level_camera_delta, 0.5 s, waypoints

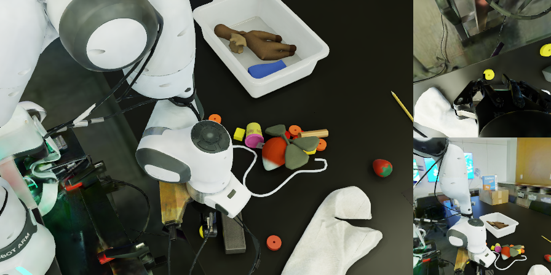R -5 1014 495, -3 100 1, -12 -2 99, 52. Camera 1048, 0 81 59, 100 0 0

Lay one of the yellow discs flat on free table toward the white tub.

R502505492498500497499
